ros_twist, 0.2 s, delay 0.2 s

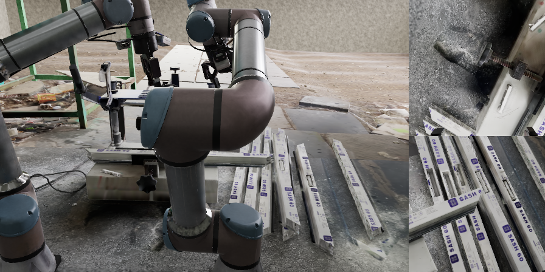R 352 -283 503, 24 -34 -91, -46 -86 20, 87. L 335 -32 506, 2 -18 -98, 91 40 -5, 73. Camera -765 -224 772, 93 2 -37, 3 -100 1

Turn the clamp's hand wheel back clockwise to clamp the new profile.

right_twist: {linear: {x: 0.000, y: -0.001, z: 0.002}, angular: {x: 0.00, y: 0.00, z: 0.00}}
right_gripper: {position: 0.087}
left_twist: {linear: {x: 0.000, y: 0.000, z: 0.000}, angular: {x: 0.00, y: 0.00, z: 0.00}}
left_gripper: {position: 0.074}
